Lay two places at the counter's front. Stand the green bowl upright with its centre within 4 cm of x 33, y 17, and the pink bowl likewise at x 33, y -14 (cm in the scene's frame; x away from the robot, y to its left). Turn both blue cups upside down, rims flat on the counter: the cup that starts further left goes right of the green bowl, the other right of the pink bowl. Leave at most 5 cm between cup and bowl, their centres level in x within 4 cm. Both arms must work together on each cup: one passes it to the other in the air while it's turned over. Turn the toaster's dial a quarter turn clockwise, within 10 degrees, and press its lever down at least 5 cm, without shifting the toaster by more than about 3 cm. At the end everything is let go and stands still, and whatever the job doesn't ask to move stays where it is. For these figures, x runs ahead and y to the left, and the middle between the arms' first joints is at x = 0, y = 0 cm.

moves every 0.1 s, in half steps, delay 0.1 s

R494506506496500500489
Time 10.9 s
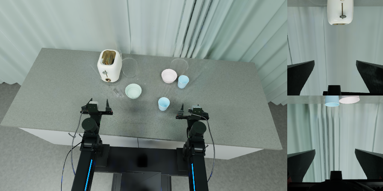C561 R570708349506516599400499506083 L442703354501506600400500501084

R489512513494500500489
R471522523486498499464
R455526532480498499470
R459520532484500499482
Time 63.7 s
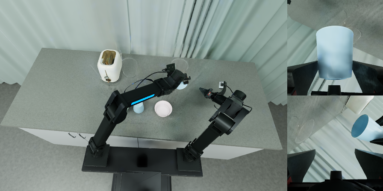C561 R596713378441531574433430476082 L559703388536560572410543509064

R528496497505510486500 L526542455514498545490
R528496497503508488500 L522546455514500545490
R522498495502506492500 L516550459514500543490
R516498495502504494500 L514554459514500541490
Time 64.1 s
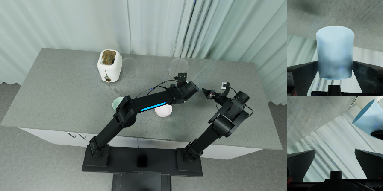C561 R600713377447533578427436478082 L564709380523561576403520513064

R508496498 L510558463514498533490
R504498498 L508560464511498528490
L507560468507498518490
L507562468504498510490
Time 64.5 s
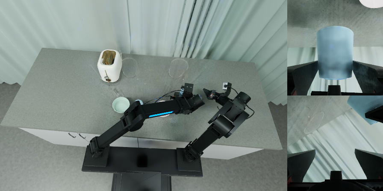C561 R602712377449534579425438478082 L567720372513559580401501515064

L507564472
L507568474
L503568478
L501570480
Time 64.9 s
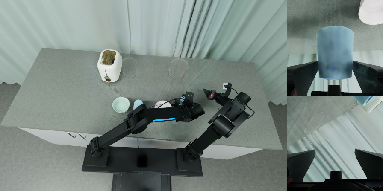C561 R602712377449534579425438478082 L569732366512559580401498516064

L501570484
L501572486
L498572490
L496572494
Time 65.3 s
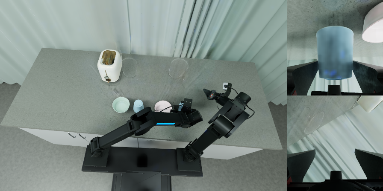C561 R602712376449534579425438479082 L570747362512559580401498516064

L496556498
L496540500
L496524502
L496518502
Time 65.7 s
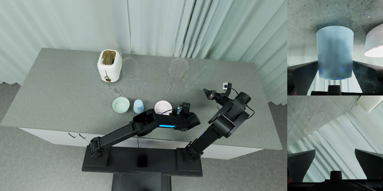C561 R602712376449534579425438479082 L570755362512559580401499516064

L494514502502496502520
L494510502502496502520
L494504502502498502515
L494506500
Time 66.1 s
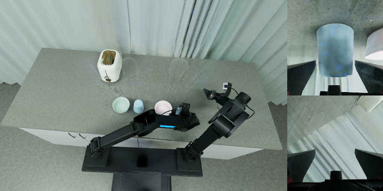C561 R602712376449534579425438479082 L570756362512558580401499515080

L494492500
L494478500
L494450500
L496428502
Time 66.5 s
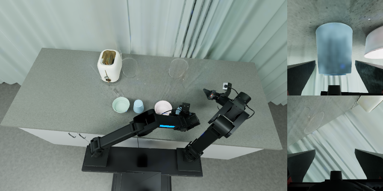C561 R602712376449534579425438478082 L569753362511559580401498515080

L498446500
L490458494
L479466489
L484472493
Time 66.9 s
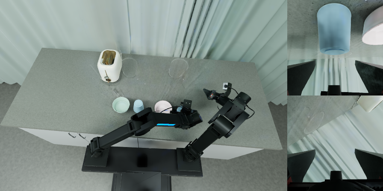C561 R602712377449534579425437478082 L569744361511558580401498515080

L484474493
L478482491
L479480489500500502500
L484478491
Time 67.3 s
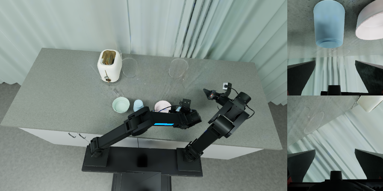C561 R602712377449534579425437478082 L566739360512558580401498516080

L486484493
L488486495
L488488495502500500500
L492490496
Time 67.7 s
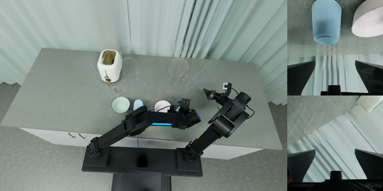C561 R602712377449534579425437478082 L564736359512558580401498516080

L494490498
L496486498
L496488498
L496494498
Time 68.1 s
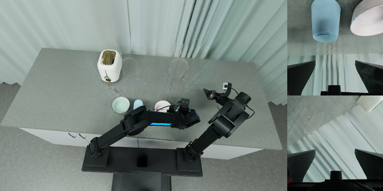C561 R602712377449534579425437478082 L563735358512558580401499516081

L496498500
L496498500
L496498500
L496498500
L496498500
hold
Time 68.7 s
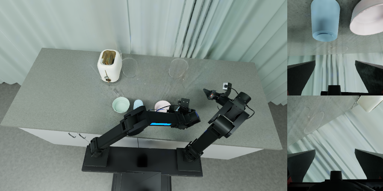C561 R602712377449534579425437478082 L563734358512558581401498516081

hold
hold
hold
hold
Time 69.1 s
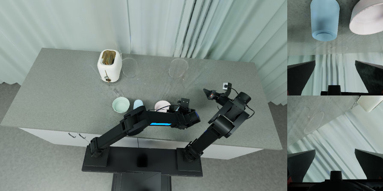C561 R602712377449534579425437478082 L563734358512558581401498516081

hold
hold
hold
hold
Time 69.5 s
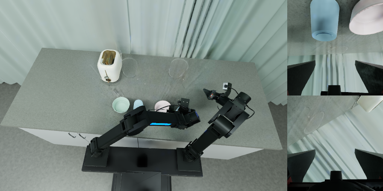C561 R602712377449534579425437478082 L563734358512558581401498516081

hold
hold
hold
hold
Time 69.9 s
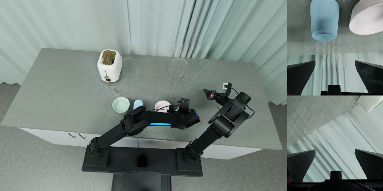C561 R602712377449534579425437478082 L563734358512558581401498516081

hold
hold
hold
hold
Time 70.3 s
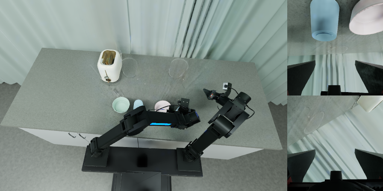C561 R602712377449534579425437478082 L563734358512558581401498516081

done
